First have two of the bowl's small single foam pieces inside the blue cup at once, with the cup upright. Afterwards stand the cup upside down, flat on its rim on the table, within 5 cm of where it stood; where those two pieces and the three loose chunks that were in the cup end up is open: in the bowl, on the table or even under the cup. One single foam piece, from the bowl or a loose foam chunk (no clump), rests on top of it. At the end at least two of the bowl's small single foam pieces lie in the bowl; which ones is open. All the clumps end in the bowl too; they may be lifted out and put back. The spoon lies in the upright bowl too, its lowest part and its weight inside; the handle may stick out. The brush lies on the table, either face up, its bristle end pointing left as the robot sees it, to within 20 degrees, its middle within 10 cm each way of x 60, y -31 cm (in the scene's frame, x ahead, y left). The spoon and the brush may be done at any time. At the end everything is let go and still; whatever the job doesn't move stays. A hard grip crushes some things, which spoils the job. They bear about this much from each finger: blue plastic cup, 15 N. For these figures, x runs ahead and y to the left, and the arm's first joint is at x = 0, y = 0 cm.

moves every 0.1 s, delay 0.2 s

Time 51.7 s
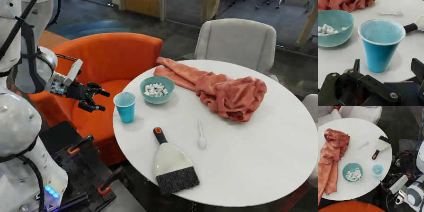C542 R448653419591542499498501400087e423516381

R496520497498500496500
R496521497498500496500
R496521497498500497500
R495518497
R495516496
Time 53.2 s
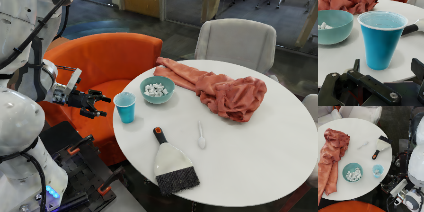C542 R447660419594534499499500400087e424527392

hold
hold
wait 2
R514503499
R527508499
R531509500
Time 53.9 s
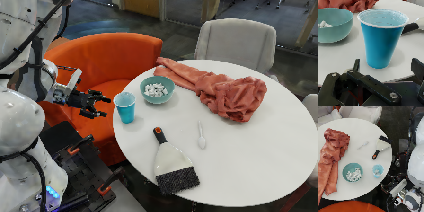C542 R448660419594534498498500400087e424527392

R532511500
R528511499
R524511499
R520510498
R516509498
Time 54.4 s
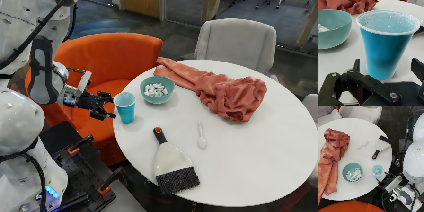C542 R458662419594533498498500400087e426527392

R512508499
R509507499
R509507499
R509508499
R510508499
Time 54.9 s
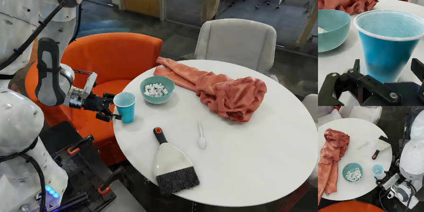C542 R463664419594533498498500400087e429528392

R510508499
R507507500
R505506500
R503506500
R502506500
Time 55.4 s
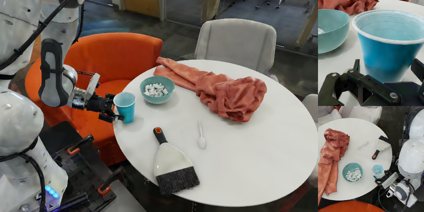C542 R466665419594533498498500400087e430529392

R502505500500500501480
R502505499500500501480
R501503499500501501484
R499502500500500501493
R497501500
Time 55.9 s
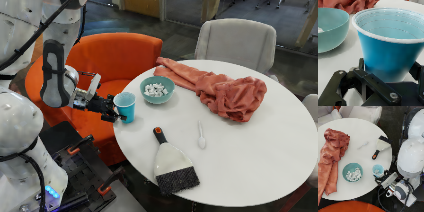C542 R467666419594534498498500400071e431529392

R497501500
R497501500
R497501500
R498501499
R498501499
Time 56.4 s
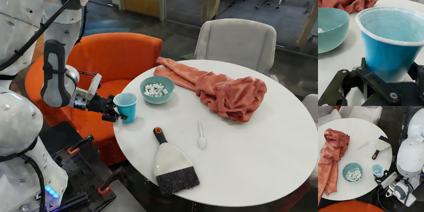C542 R467666419594534498498500400068e432529392

hold
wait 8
R501487498500500506500
R503472498500500511500
R504472498500500519500
R508471498500500523500
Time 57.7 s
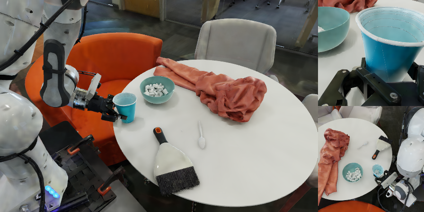C542 R466666419592538498498500400068e432526388

R512471496501500523500
R513472494501500522500
R512475493501500522500
R510477493500500522500
R509480494500501523500
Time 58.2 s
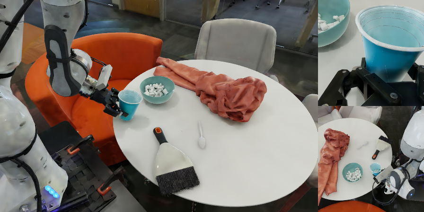C542 R467664420576565498498500400068e435514374

R510482494500501523500
R510484495501501523500
R510486495501501523500
R510489496501501523500
R510491497501501523500
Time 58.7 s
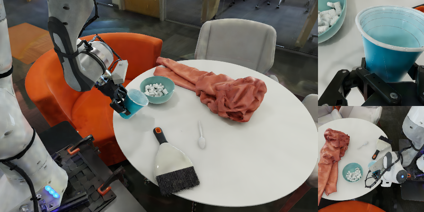C542 R468662420550586498499499400068e436507361

R511494498501501523500
R511497499501500523500
R509501500501500523500
R506505500501500524500
R504508502501500524500
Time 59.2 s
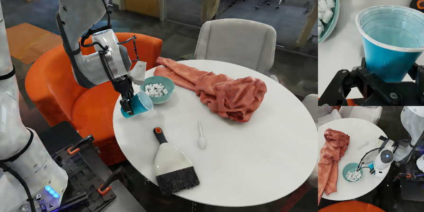C542 R471662418520598498498499400068e441507354

R505510504501500525500
R504512504500500521500
R502513505500500517500
R499513505500500513500
R498510504499499511500
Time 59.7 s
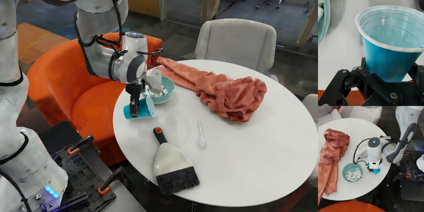C542 R473666417490599501498501400068e453512348

R498505503498499507500
R500500502498500504500
R500498501497500503500
R499497499497500502500
R500497498497500502514
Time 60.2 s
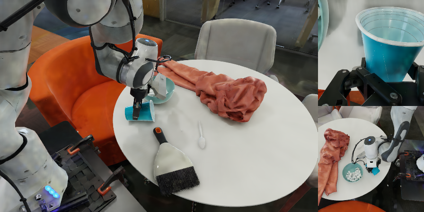C542 R473669419482598503498502400068e460517346

R500497498497500502514
R501497498498500501512
R501497499
R500498499
hold
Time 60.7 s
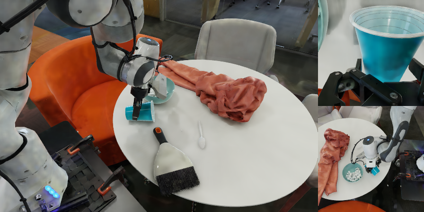C542 R473669419480598501498501400082e460517346

hold
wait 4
R502500499499500491500
R503501498499500483500
R503501498500500476500
R501500498501501473500
